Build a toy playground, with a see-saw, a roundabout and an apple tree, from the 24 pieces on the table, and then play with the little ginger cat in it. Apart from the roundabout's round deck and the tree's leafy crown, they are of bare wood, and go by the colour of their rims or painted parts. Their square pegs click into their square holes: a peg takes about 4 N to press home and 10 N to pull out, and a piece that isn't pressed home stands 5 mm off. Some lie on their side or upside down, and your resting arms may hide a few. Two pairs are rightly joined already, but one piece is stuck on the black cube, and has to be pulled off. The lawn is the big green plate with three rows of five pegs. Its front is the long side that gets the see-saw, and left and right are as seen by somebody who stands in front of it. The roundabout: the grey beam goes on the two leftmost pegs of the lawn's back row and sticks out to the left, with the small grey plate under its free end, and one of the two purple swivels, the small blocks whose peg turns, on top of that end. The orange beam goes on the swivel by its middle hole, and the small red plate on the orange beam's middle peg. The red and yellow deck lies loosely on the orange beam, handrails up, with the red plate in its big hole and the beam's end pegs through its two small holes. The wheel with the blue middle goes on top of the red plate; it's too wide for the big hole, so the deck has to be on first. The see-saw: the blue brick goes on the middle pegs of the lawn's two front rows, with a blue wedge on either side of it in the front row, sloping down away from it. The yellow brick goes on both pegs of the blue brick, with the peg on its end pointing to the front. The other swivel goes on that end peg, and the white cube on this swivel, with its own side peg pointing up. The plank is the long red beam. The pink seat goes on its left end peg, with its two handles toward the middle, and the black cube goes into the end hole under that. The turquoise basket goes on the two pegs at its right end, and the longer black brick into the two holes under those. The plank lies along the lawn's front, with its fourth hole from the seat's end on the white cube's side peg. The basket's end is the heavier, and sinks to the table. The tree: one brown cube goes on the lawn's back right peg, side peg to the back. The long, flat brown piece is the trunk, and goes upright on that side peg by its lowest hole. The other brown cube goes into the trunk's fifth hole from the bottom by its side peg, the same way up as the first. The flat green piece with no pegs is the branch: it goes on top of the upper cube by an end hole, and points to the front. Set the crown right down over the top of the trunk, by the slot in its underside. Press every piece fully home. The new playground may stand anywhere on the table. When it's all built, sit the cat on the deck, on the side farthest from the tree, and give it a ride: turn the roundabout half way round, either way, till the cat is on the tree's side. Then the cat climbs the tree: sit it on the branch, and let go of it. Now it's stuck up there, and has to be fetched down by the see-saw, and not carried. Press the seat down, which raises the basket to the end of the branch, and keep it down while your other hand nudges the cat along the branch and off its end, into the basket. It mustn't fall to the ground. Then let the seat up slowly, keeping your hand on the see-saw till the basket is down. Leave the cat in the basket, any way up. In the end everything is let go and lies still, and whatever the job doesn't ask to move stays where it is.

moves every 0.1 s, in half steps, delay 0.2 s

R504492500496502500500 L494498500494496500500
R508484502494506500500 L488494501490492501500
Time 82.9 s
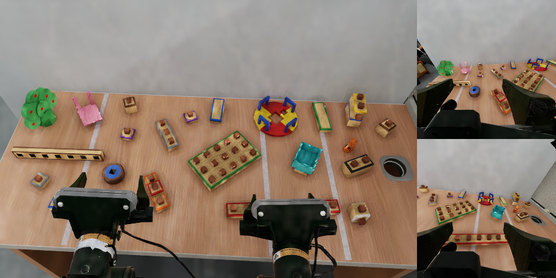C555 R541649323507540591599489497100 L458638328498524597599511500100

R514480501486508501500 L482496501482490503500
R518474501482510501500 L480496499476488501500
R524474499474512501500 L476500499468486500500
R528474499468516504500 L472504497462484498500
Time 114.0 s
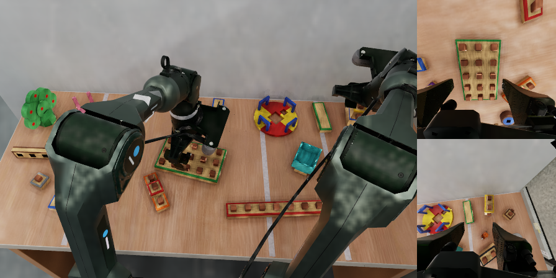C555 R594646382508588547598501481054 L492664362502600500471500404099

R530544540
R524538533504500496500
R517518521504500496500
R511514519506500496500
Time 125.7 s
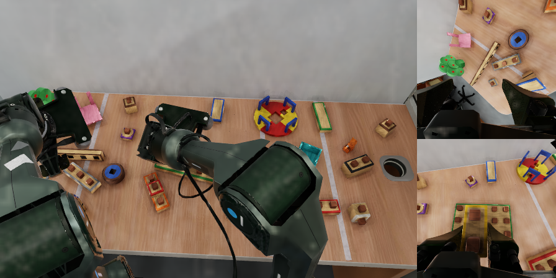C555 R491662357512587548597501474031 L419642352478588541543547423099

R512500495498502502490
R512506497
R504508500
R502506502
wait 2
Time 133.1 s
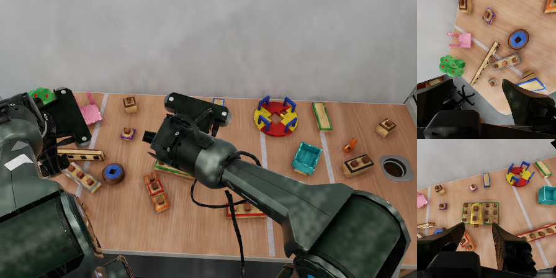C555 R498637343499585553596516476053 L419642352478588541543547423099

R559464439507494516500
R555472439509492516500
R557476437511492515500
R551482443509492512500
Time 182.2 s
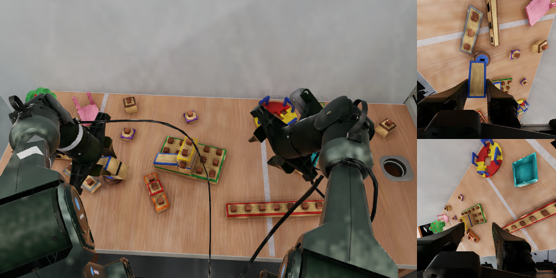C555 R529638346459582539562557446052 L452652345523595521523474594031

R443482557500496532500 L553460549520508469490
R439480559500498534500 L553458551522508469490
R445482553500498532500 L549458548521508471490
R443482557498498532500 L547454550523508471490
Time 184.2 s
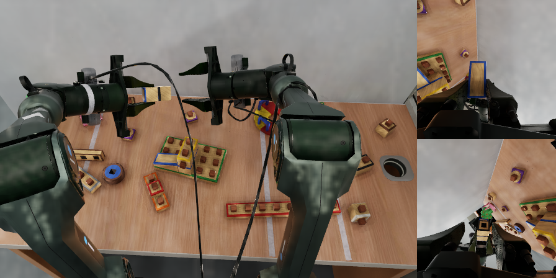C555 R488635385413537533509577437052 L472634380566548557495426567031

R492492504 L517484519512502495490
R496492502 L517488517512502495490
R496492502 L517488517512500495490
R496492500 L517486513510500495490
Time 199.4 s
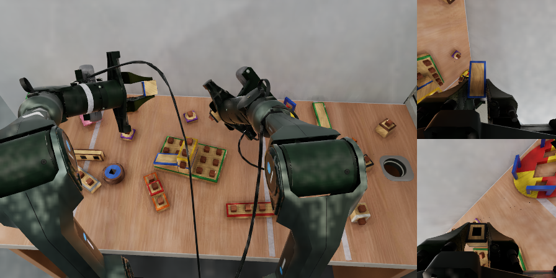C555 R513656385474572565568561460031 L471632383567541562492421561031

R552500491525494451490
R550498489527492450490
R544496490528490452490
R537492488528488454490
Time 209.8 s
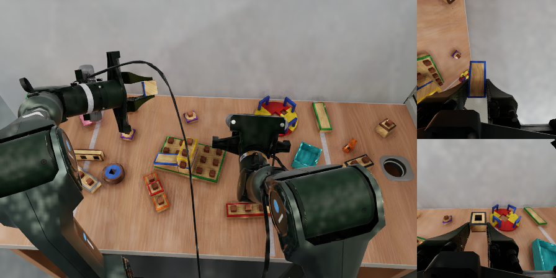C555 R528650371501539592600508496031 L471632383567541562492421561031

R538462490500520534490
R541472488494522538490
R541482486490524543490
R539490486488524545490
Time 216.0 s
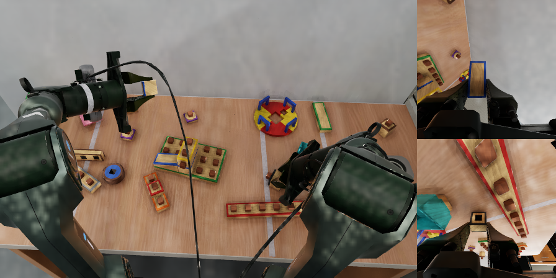C555 R544669345457586527449501414033 L471632383567541562492421561031

R490506493
R487502491496498506500
R487500491496498504500
R488500493
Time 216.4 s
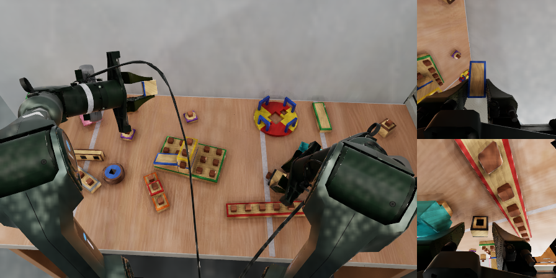C555 R545671345459587527448501415053 L471632383567541562492421561031

R490500493
R492500492
R503480488
R517458483
R525448483
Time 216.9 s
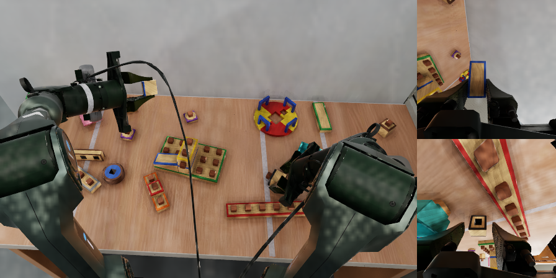C555 R544671344456586525449499414053 L471632383567541562492421561031

R531446488
R523458489506500494500
R515468487508498492500
R512472491511492485500
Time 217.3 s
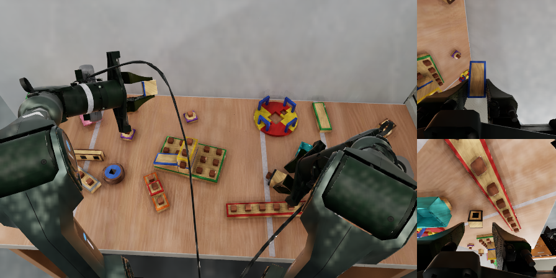C555 R546664341455586524449498414053 L471632383567541562492421561031

R508474492513484483500
R506476492515472479500
R504478492517464477500
R502482492515460475500
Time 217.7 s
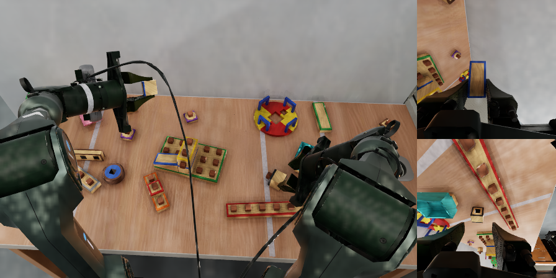C555 R547659341459587528454507412053 L471632383567541562492421561031

R502484494515458475500
R500486496513456475500
R502486498513454477500
R502484500513454477500
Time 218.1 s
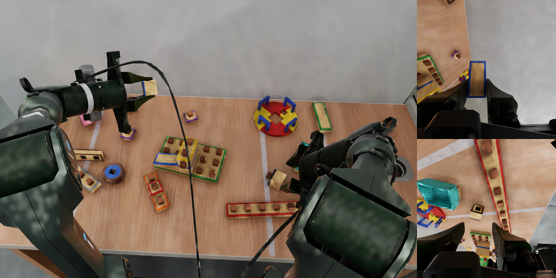C555 R546658339463589525475517405053 L471632383567541562492421561031

R506484502515454477500
R506484504515454477500
R506486506513454477500
R506486506513452477500
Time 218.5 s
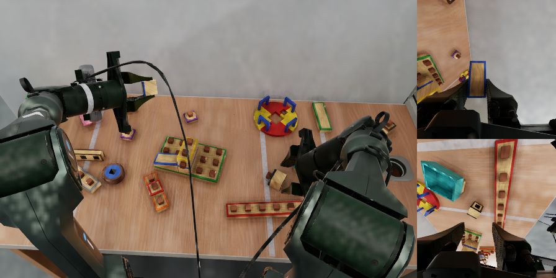C555 R545657338465591521501523403053 L471632383567541562492421561031

R506486506513452477500
R506486506513452477500
R506486508511452477500
R506486508511452477500
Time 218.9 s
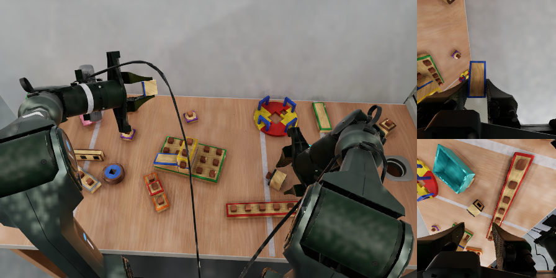C555 R545657337468593517528526407053 L471632383567541562492421561031

R507486510511452479500
R507488510511452479500
R507488510511452481500
R507488510509452482500
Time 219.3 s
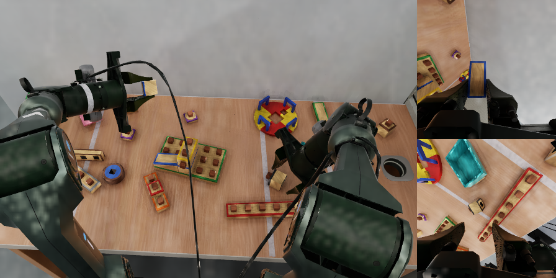C555 R544656337472595512552525419053 L471632383567541562492421561031

R507488510509452482500
R507490512507452482500
R507492512507452482500
R507492514507450482500
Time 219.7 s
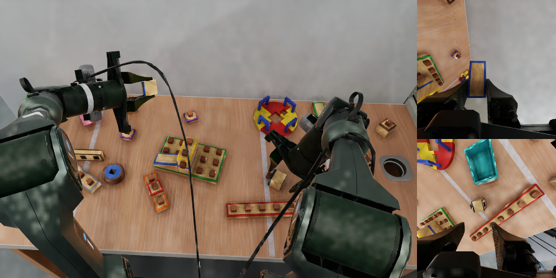C555 R544656337477597508573523436053 L471632383567541562492421561031

R507492514507450482500
R507492514505450484500
R507492514505452484500
R507494516505452484500
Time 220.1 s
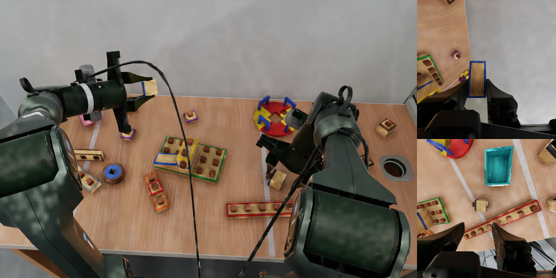C555 R543656338482598505589518458053 L471632383567541562492421561031

R507494516505452484500
R507494516503450484500
R507492518503450484500
R507492518503450484500
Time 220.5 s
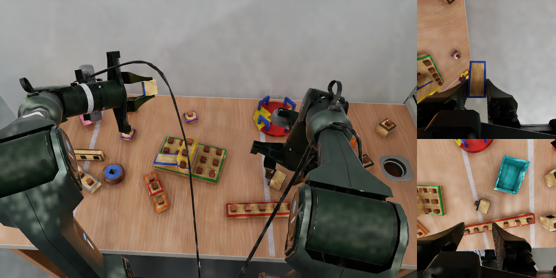C555 R543656339488599501598512482053 L471632383567541562492421561031

R507492518503450484500
R505494520503450484500
R505494520501452486500
R505494520501452486500
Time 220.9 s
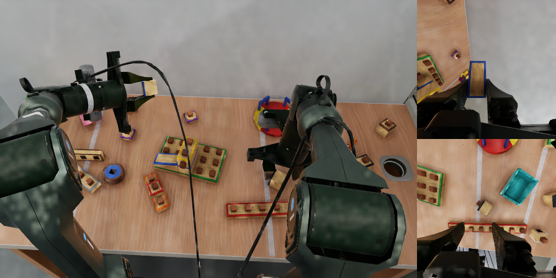C555 R543656340494600498599506509053 L471632383567541562492421561031

R505494520501452486500
R505494522499450486500
R503494524499450486500
R503496524499450486500
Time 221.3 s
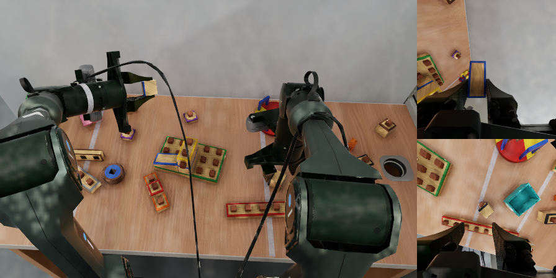C555 R542656341501600495594501534053 L471632383567541562492421561031

R503496522499450486500
R503498522497452486500
R503498524495452486500
R503500524495452486500
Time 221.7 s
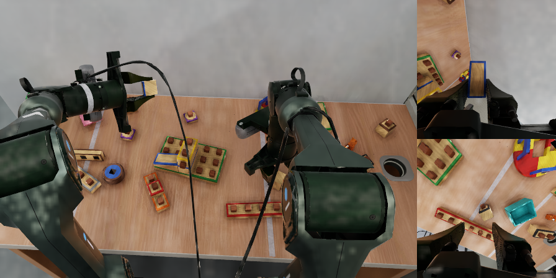C555 R542657343508599493581498558053 L471632383567541562492421561031

R503502524493452486500
R503506524493456488500
R503508522491460488500
R503506520493470490500
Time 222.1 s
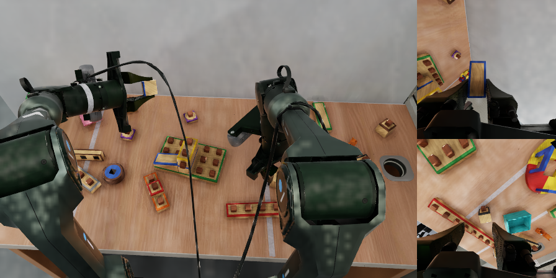C555 R541659344515598490564498577053 L471632383567541562492421561031

R505506516496478492500
R507506516496482494500
R507508514496484494500
R505504514498488496500
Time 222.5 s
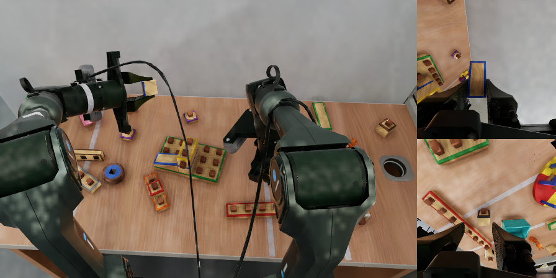C555 R541661345520597487554501584053 L471632383567541562492421561031

R505498514502492498500
R505494516504496498500
R505492516
R503492514
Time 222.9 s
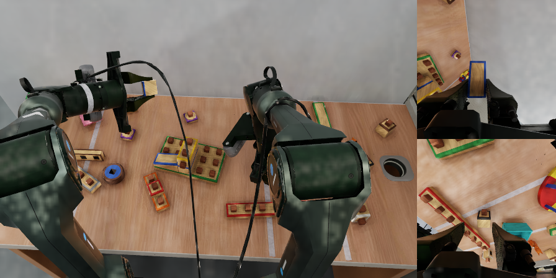C555 R542663345521597485550503586053 L471632383567541562492421561031

R505492514
R503494512
R502496508
hold
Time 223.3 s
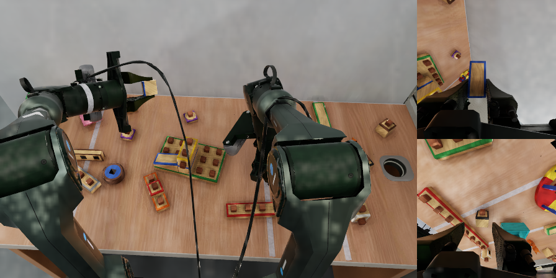C555 R542662346522597486550501587053 L471632383567541562492421561031

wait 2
R506516500502502500500
R510528499502506500500
R512532499502506500500
R512534495
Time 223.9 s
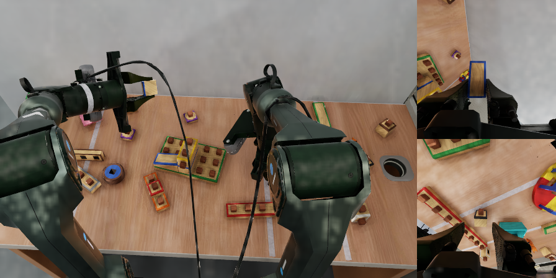C555 R542663347522597487549501587053 L471632383567541562492421561031

R512530493
R510528491
R508526492
R506522492
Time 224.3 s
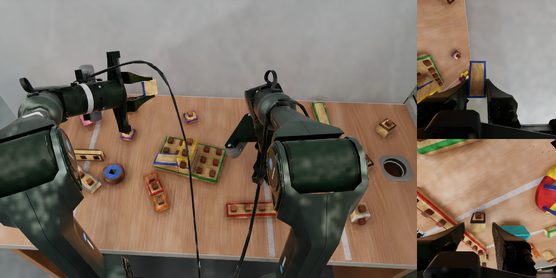C555 R544667347522597488550500587053 L471632383567541562492421561031

R506520492
R508522492
R508520492
R506516494
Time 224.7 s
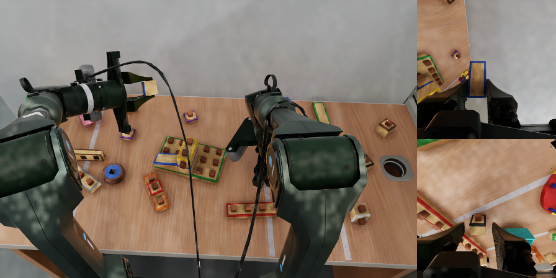C555 R544669347522597487550500587053 L471632383567541562492421561031

R504510494
R504508494498504502460
R504506492498504502460
R504506492498504500460
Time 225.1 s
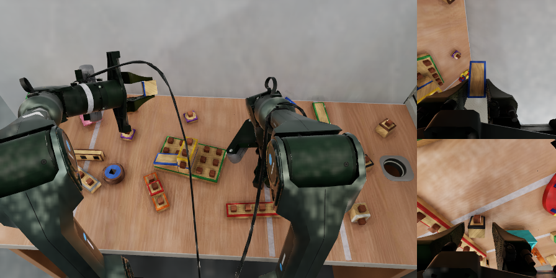C555 R544670347522597488550500587040 L471632383567541562492421561031

R502506494498504500470
R502506494498502500470
R502506494498502500470
R502506494
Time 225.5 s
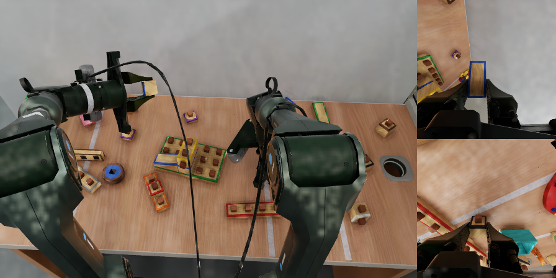C555 R544670347522597488550500586031 L471632383567541562492421561031

R502504494
R502504494
R502504492
R502504494
R502504494
R502504494
R502504494
R502504494
R502504494
R502504494
R502504494
R502504494
R502484494500500502490
R502464494502500502490
R502450496508496502490
R498438504516490501490
R496446506516482501490
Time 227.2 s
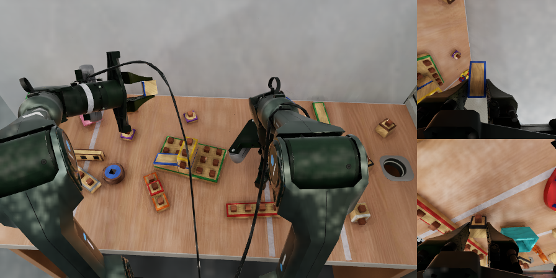C555 R546668346522597488551499586031 L471632383567541562492421561031

R498458504514476501490
R500474502508468500490
R502484504506460498490
R502496508500454496490
